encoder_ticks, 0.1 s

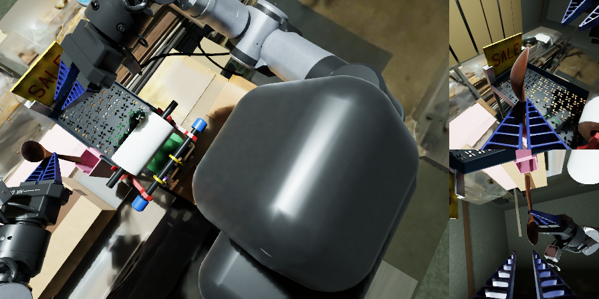R joints -62 -34 6 -96 -86 78 72, 466 25 480, 24 85 -47, -94 32 11, 27. L joints -34 81 -23 -110 122 31 127, 472 137 400, 52 -78 -33, -81 -58 9, 7. Camera 113 25 950, 10 -16 -98, -86 -51 0
1343,1661,2113,956,1068,2939,2867,27,1665,2968,1791,793,3435,2399,3497,7

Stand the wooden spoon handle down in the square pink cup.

1343,1661,2113,956,1068,2939,2866,26,1677,2960,1784,791,3427,2388,3505,0
